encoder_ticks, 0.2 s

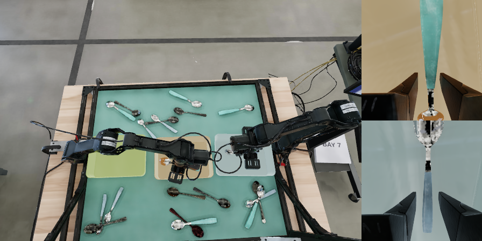R joints 4 71 28 -47 0 9, -11 -310 21, 0 -1 -100, 100 -8 0, 27. L joints -7 141 116 -68 0 10, -54 5 18, 1 4 -100, -96 29 0, 26. Camera -254 4 988, 40 -2 -92, -5 -100 0
2089,2851,2369,1509,2046,2147,27,1973,3649,3367,1279,2048,2165,26

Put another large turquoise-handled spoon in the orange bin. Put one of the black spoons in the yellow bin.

2072,2815,2437,1400,2046,2130,30,1969,3634,3410,1224,2047,2164,26
